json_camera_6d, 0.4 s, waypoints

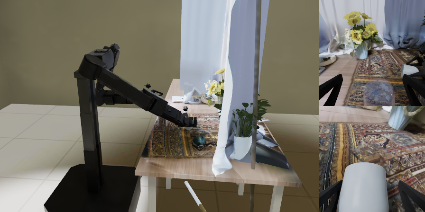R 216 118 1956, 47 13 87, 88 -5 -47, 90. L 12 -71 2091, 99 -6 -8, -5 39 -92, 99. Camera 825, 0 -94 -34
{"right": {"position": [0.216, 0.118, 1.956], "rotation": [0.017, -0.990, 0.143, 0.880, -0.053, -0.472], "gripper": 0.090}, "left": {"position": [0.012, -0.071, 2.091], "rotation": [-0.090, -0.920, -0.381, -0.051, 0.387, -0.921], "gripper": 0.099}}

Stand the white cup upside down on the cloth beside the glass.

{"right": {"position": [0.210, 0.127, 1.959], "rotation": [0.024, -0.988, 0.151, 0.885, -0.050, -0.464], "gripper": 0.052}, "left": {"position": [0.012, -0.071, 2.091], "rotation": [-0.088, -0.921, -0.380, -0.051, 0.386, -0.921], "gripper": 0.100}}
